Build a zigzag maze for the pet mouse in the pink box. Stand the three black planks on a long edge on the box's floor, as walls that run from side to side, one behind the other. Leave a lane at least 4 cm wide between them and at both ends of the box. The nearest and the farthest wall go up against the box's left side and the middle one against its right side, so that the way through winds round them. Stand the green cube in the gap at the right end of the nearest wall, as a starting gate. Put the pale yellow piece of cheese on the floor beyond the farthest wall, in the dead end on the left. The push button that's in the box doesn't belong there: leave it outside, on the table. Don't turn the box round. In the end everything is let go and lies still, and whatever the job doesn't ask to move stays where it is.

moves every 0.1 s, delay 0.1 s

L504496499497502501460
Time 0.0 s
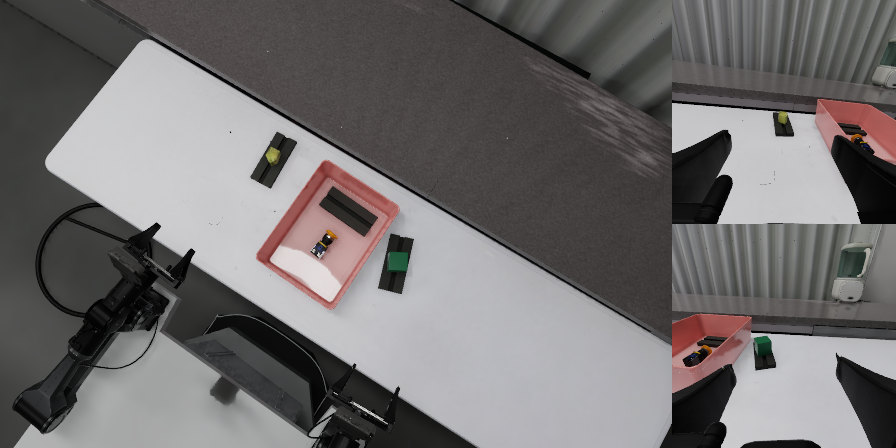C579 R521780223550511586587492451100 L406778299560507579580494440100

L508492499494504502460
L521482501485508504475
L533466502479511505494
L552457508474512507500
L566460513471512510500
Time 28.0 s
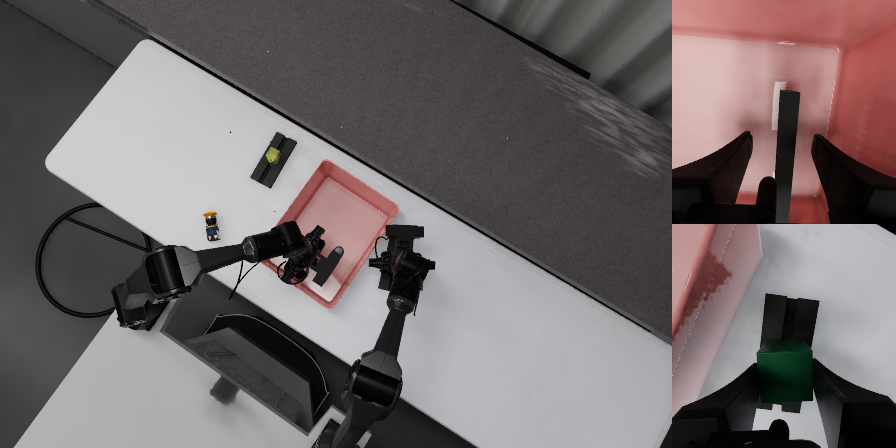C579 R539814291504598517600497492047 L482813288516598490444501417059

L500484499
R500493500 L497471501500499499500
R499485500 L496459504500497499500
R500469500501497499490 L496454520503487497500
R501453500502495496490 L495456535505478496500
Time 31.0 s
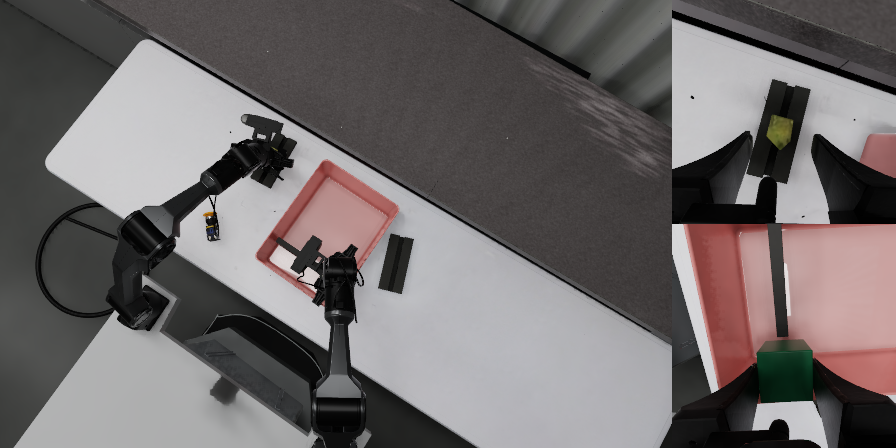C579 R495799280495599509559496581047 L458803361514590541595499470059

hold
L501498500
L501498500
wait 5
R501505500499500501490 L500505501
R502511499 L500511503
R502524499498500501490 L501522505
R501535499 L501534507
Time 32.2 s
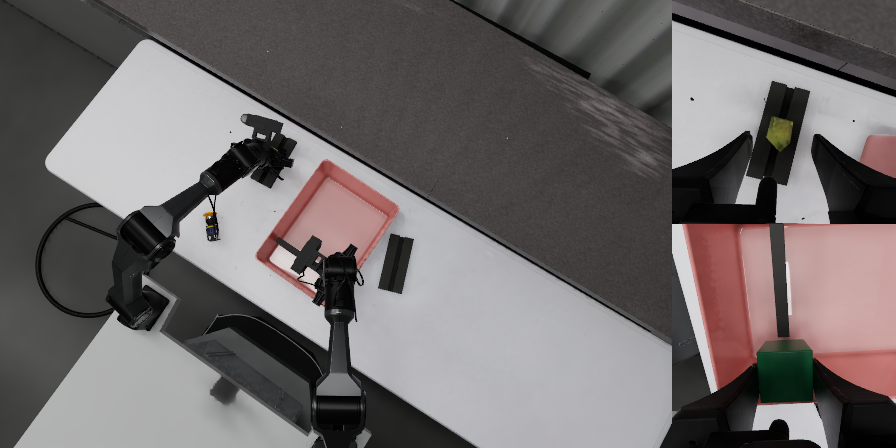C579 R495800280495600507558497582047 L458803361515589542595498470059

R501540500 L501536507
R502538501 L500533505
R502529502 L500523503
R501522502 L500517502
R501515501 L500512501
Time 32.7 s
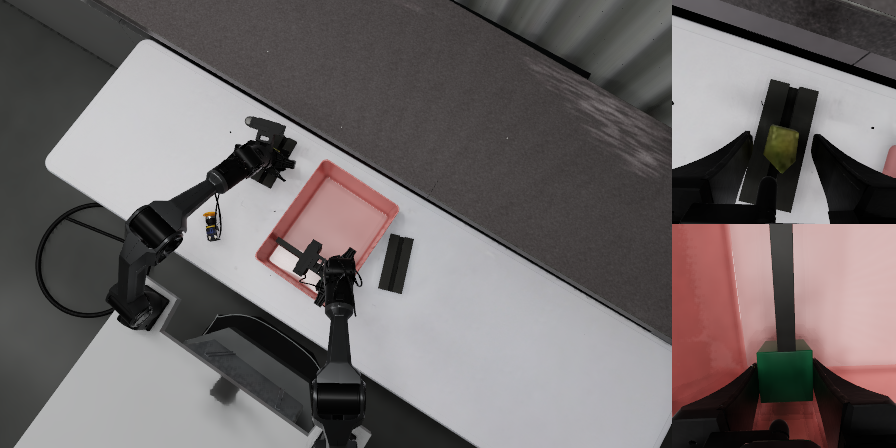C579 R495814280495600506557498582047 L459813364515589542595499469059

R501511500 L499509499
R501506500 L499508499
R500504500 L499507499
R500503500 L499507499
R500503499 L499507499
R500503499 L499506499
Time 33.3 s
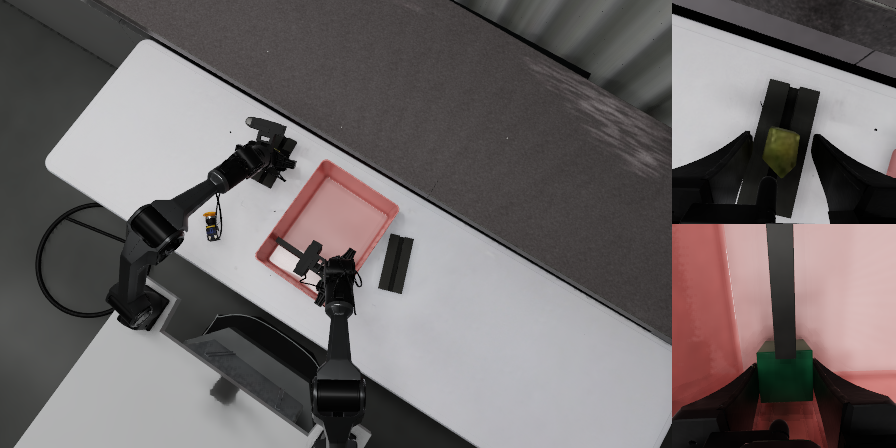C579 R495817280495600506557498582047 L459814364515589542595499469059

R500503500 L499504499
R501503499
R500503499
R500503499
R500502499
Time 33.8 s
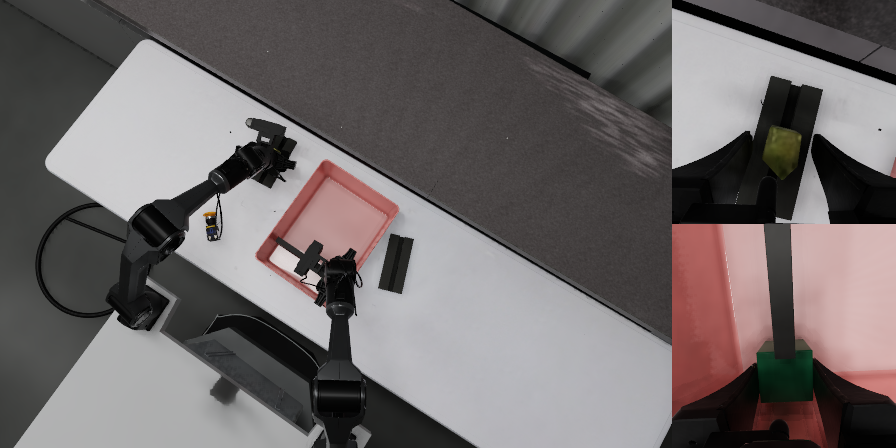C579 R495817280494600507558498582047 L459815364514590542595499470059

R501502499
R501502499
R500502499
R500502499
R501502499
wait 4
R500501500499500500518
R500501500499500500518
R500500500499500500511
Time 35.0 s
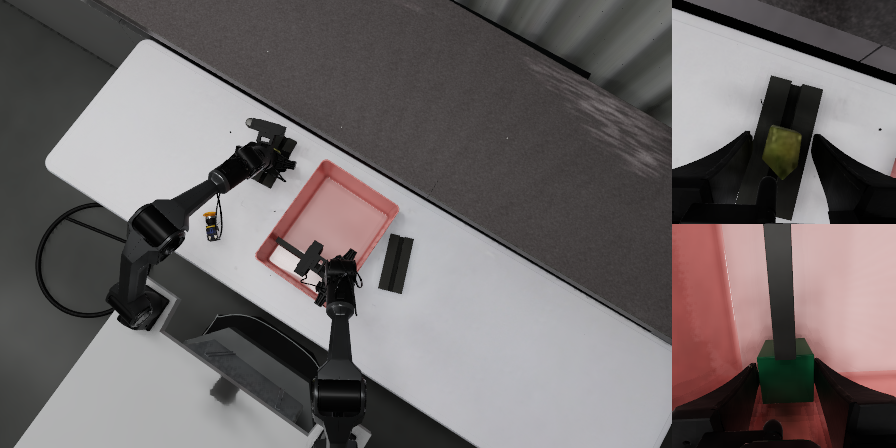C579 R495818279494600505558499582063 L458815364514590542595499470059

R500495501
R500495502
R500496502
R500491503
R500485504
R500480503
R500476502
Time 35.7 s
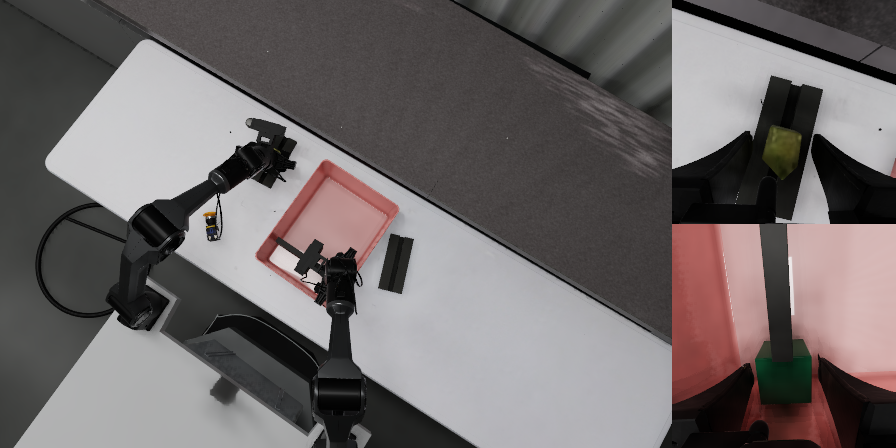C579 R495817280494600506558499582064 L458815364514590542595499470059

R500473503502502501500
R500472505503503501500
R501470509506505502500
R501468511507506504500
R509462515511512504500
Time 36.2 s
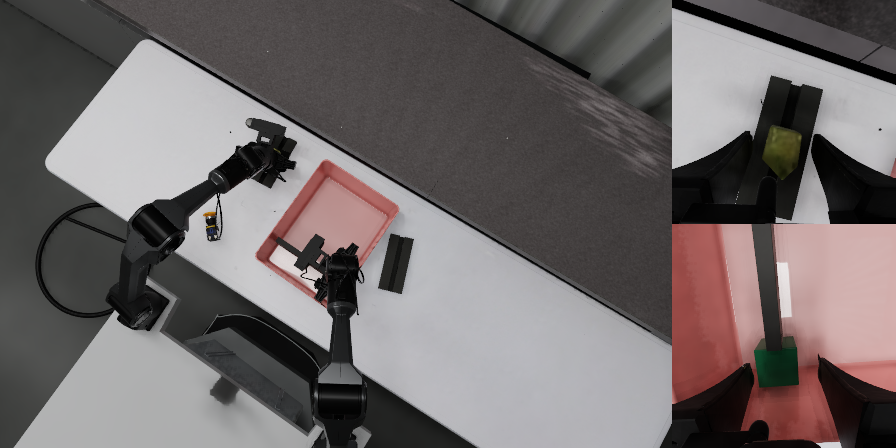C579 R495808283493599509560496580064 L458815364514590542595499470059

R517457518515517505500
R532457518517525504500
R543459517518529502500
R553468511517533501500
R558477504514534500500
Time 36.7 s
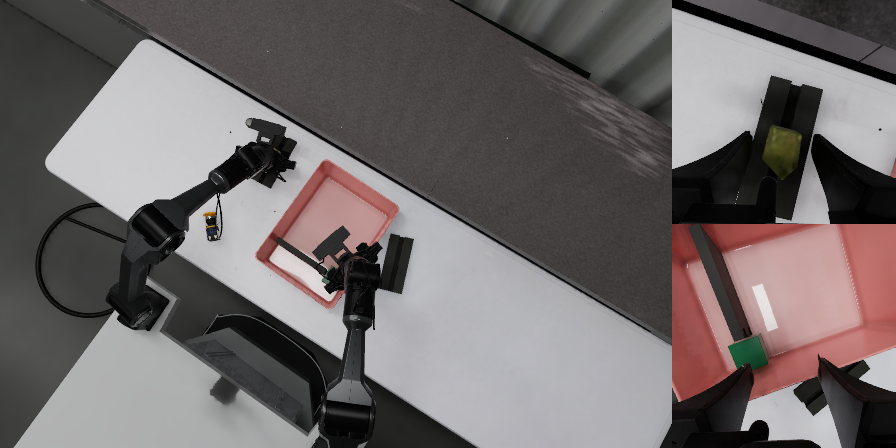C579 R507794288495596528580487558064 L458815364514590542595499470059

R557493494510533501500
R553503488507532502500
R545515482503531503500
R540522479501530504500
R529519483501524503500
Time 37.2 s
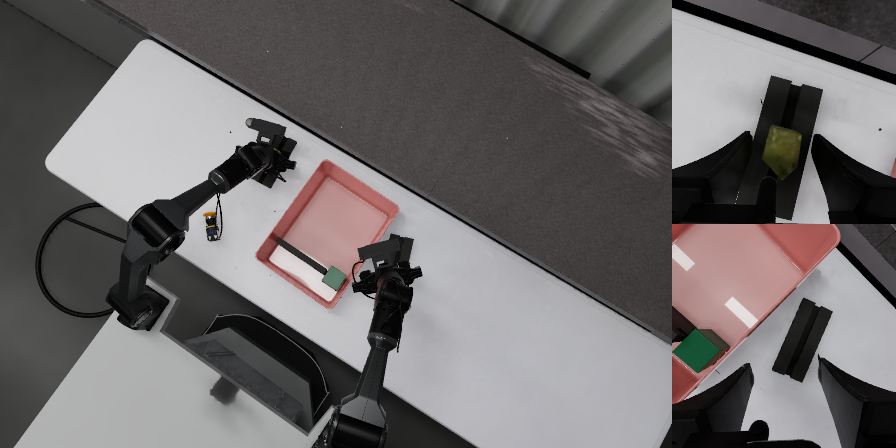C579 R531798281507595531599489512064 L458815364514590542595499470059

R520513489501517502500
R512503497503509500500
R507497502504504499500
R504495505504502498500
R503495506504501498500
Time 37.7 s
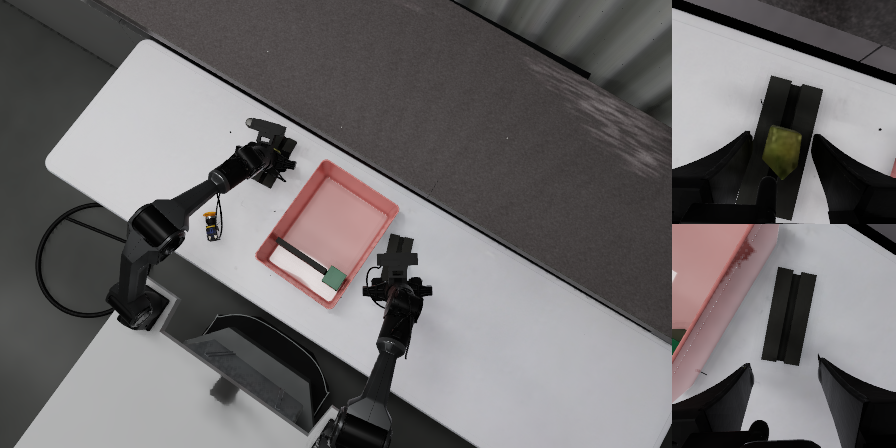C579 R535802276508596528600492498064 L458815364514590542595499470059

R503495506504501498500
R503495505503501498500
R502495504503500498500
R501497503
R501498502
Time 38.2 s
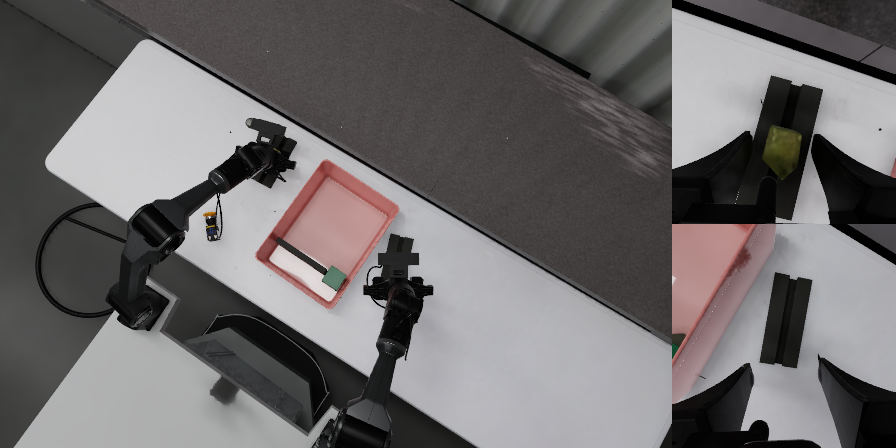C579 R536801277510595530600491496064 L458815364514590542595499470059

hold
hold
hold
R500505500498503502521 L500500500500499500460
R500510500496506503521 L500500500500499500460
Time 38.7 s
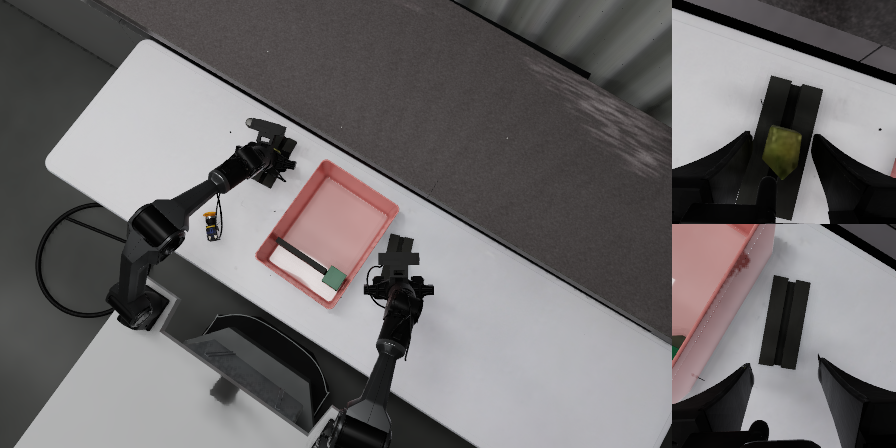C579 R536801278510595531599490496069 L458815364514590542595499470052

R500521500492513506510 L500500500500499500473
R499531500488518508500 L500500500500500500487
R497528500489517508500 L500500500500500500489
R494522499491513507500 L500500500500500500489
R495511499495507504500 L500493499500500500489
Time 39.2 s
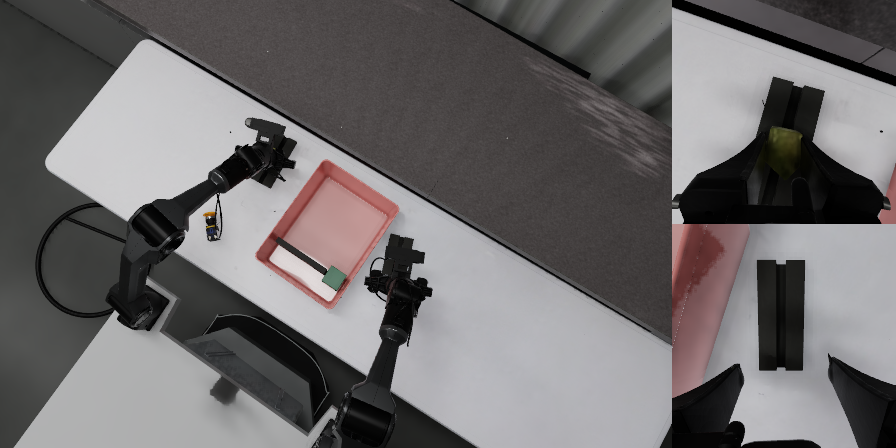C579 R537810278508598520597497478084 L458815364514590542596499471029

R496504499497503502500 L500487499
R497501499 L502472498
R497501499 L505458496501500499490
R497501498 L520443491503500496490
R498501498 L534436484504500493490
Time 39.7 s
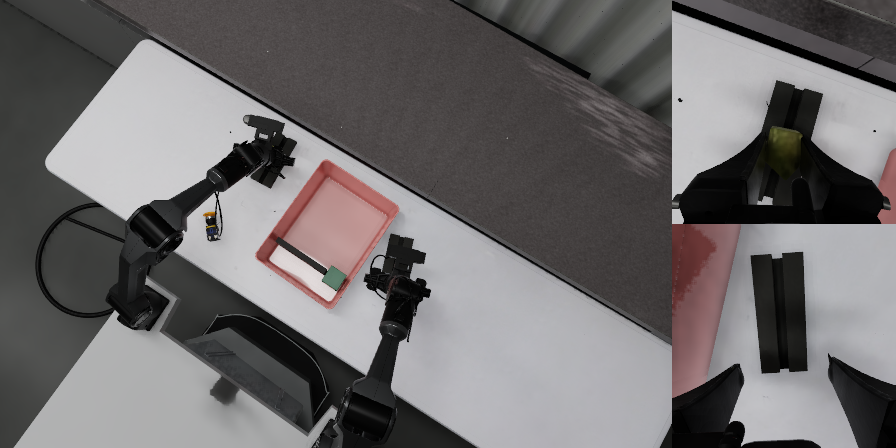C579 R536811278507598518596498473084 L458809364512590542596500472029

R498501498 L550439474505500490490
L559444467505498488490
L563454460504497487490
L563462457504496487490
L555482457502494491490
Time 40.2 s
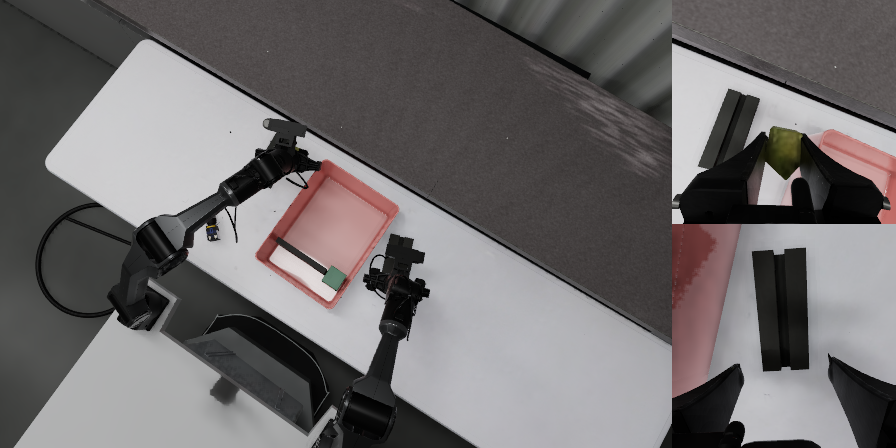C579 R536812277506598516596498473084 L480788353524584548596488474029

L548497458500493494490
L535515463500490499490
L526526468501488503490
L514536480506486507490
L505541491511484510490
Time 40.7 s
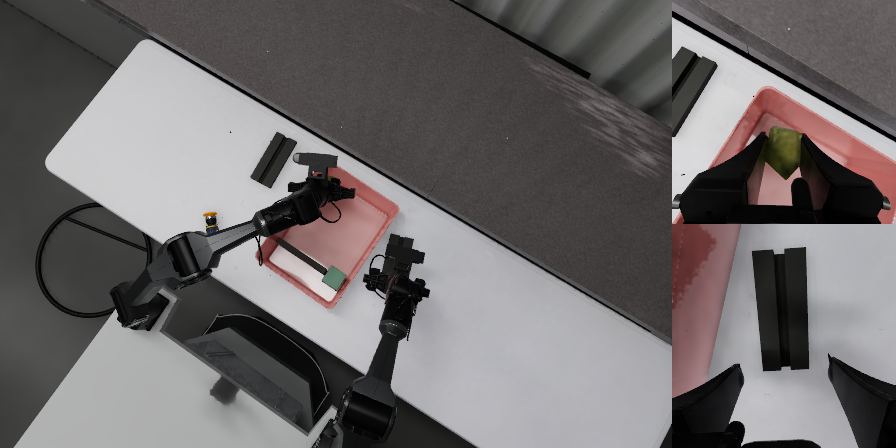C579 R536812277506598516596498473084 L497796335518584552598486487029

L499530500513487509490
L496517506513489507490
L495501506509494504490
L495490506507496503490
L495486504505498502490
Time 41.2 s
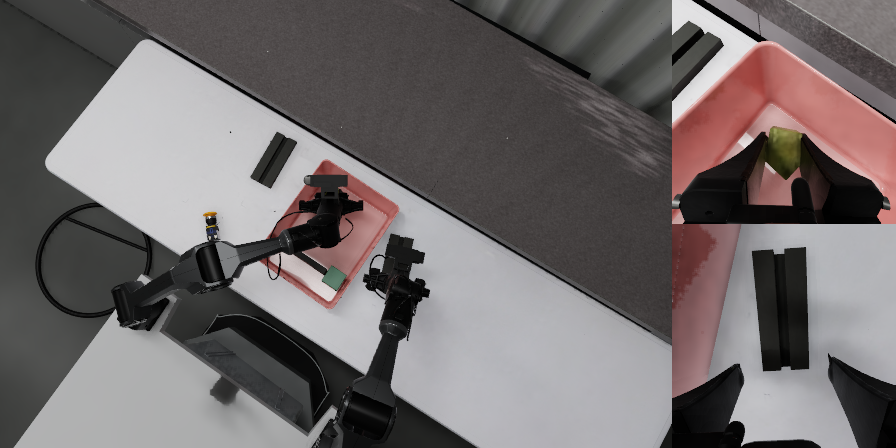C579 R536812277506598516596498473084 L498808335506579561600495497029

L495486503504498502490
L495488502504499502490
L495488502504499502490
L496490502503499502490
L497491501
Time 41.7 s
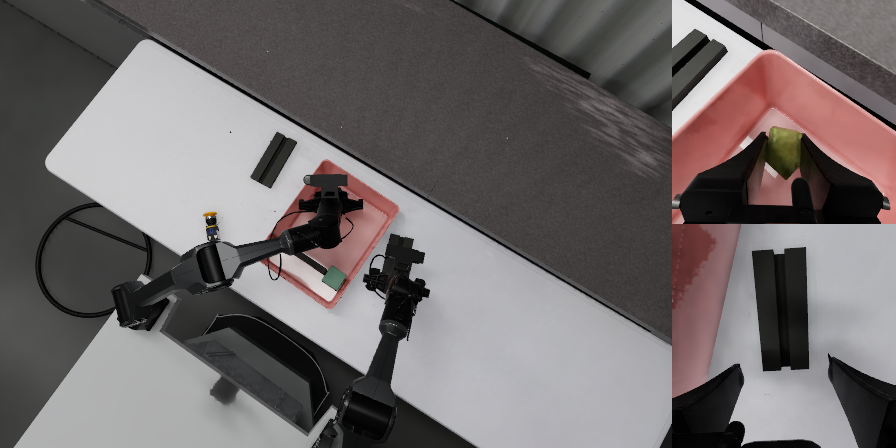C579 R536812277506598516596498473084 L498807336504577564600496498029

L498493501
L499495501
L500497500
hold
hold
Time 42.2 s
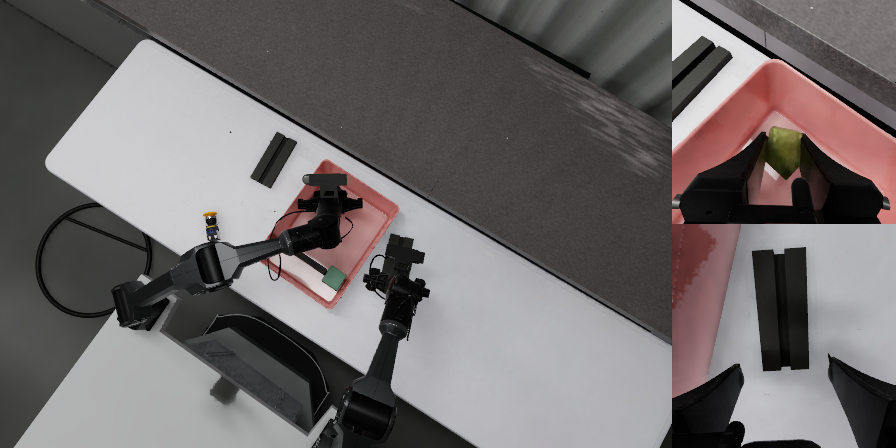C579 R536812277506598516596498473084 L497805336503576565600496499029

hold
R500506501 L500507500
R500512502 L499513500499499500490
R501523504 L499522500497499501490
R501532505 L498530500496498501490
R501532504 L499532501497498501490
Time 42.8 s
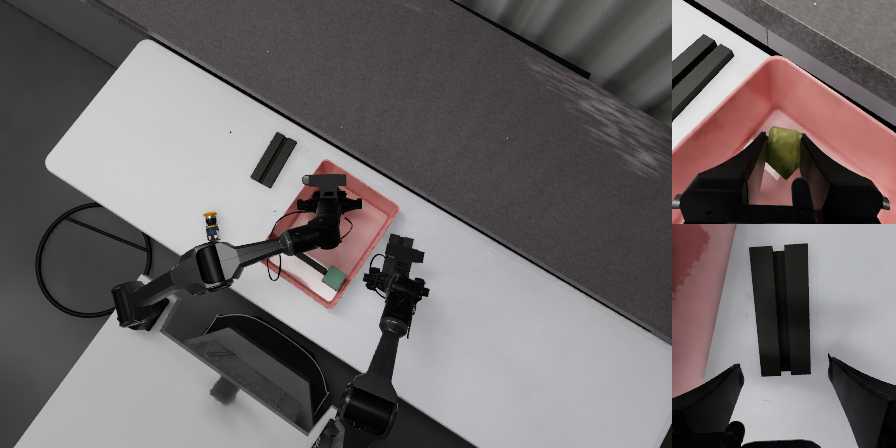C579 R536816278506599516596498473084 L497807336502577564600498499029

R500527502 L499532502497498501490
R500517502 L499526503
R500511502 L499520503
R500506501 L499514502
R499504500 L499512502
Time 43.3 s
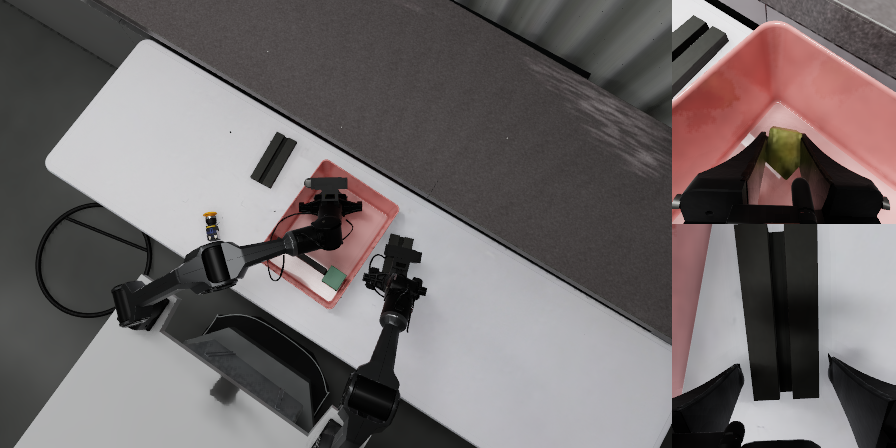C579 R536824279506599515596498473084 L497814336501577563600499500029

R499502500 L498511502
R499502500 L498510502
R499502499 L498510502
L498510502
L498509501
L499507500
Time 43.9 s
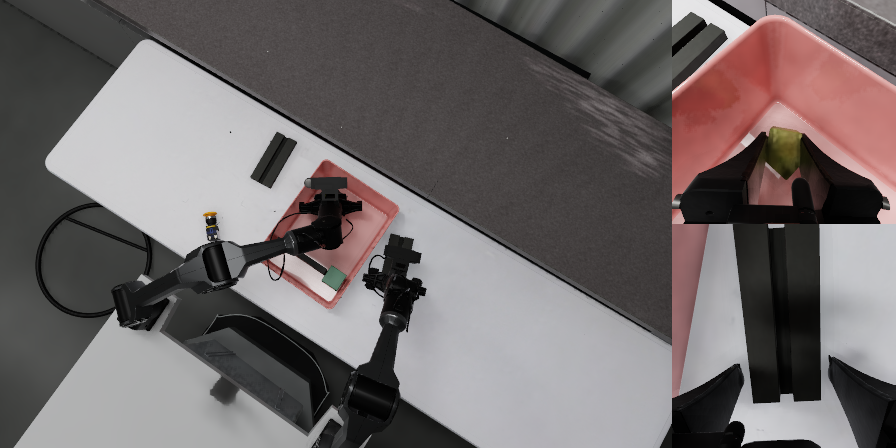C579 R536825279506599516596498473084 L497815336501578563600499500029

L500503499
hold
hold
hold
R500499500500500500467 L500499500500500500523
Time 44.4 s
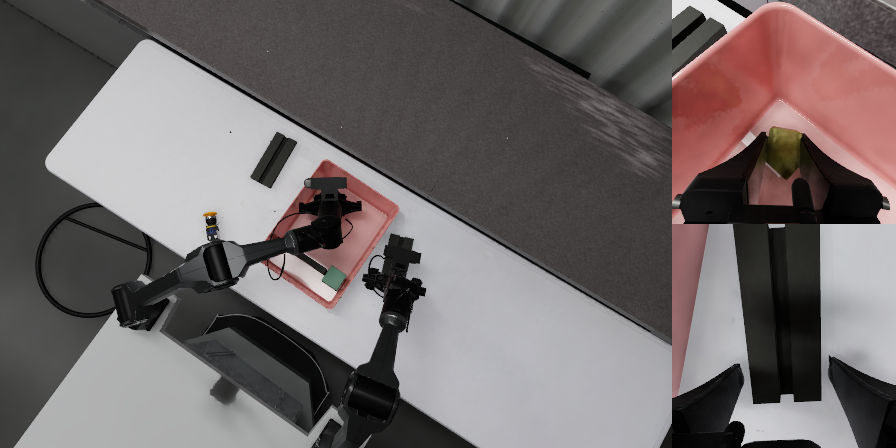C579 R536825279506599516596498473084 L496816336500578562600499501029

R500499500500500500467 L500499500500500499523
R500500500500500500481 L500499500500500499514
R500499500500500500488
R501499500500500500488 L500498501
R501500500500500500488 L500498501
